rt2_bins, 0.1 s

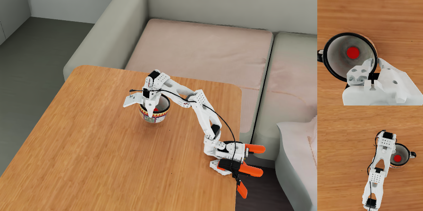R 241 -99 76, 6 -3 -100, -4 100 -3, 8. Camera 36 740 868, 16 -73 -66, -98 -21 0

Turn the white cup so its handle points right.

0 127 128 125 128 128 128 255
